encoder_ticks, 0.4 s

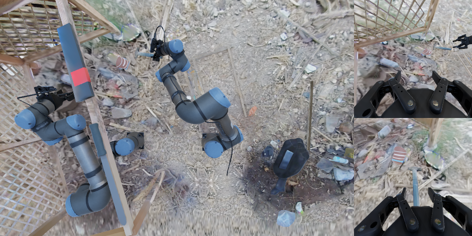R joints -57 -130 -88 -20 119 -38, 666 119 113, 13 66 -74, 98 -19 0, 65. L joints 108 -113 106 -110 -98 16, 376 530 431, 48 1 -88, 0 -100 -1, 88. Camera 301 -201 1341, -8 12 -99, 0 -99 -12
1395,566,1047,1821,3406,1611,65,3282,757,3249,799,932,2226,88

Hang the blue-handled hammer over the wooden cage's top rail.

1424,501,1099,1845,3395,1632,65,3282,757,3249,799,932,2226,88
